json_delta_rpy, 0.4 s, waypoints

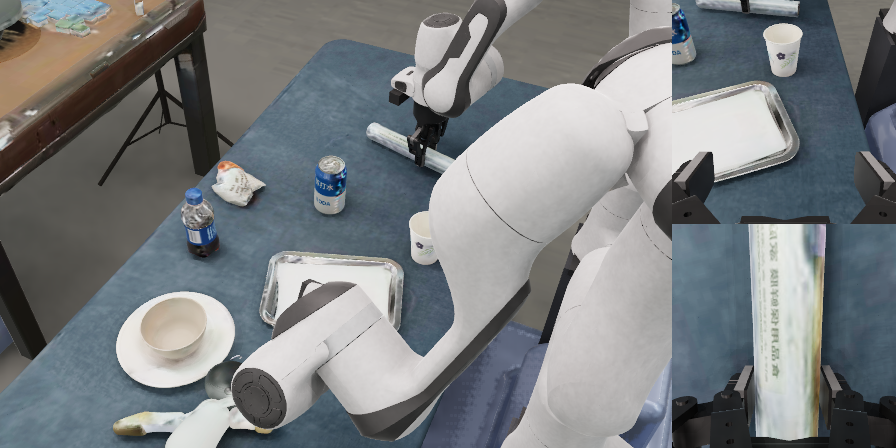R 424 -358 27, 0 0 -100, -23 -97 0, 37. L 320 252 196, 2 -83 -56, -100 0 -3, 85. Camera 68 855 1035, 31 -64 -70, -90 -43 0

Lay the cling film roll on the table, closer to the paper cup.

{"right": {"position": {"x": -0.1, "y": -0.8, "z": 0.0}, "rotation": {"roll": 0.0, "pitch": -0.1, "yaw": -0.2}, "grip": 0.91}}
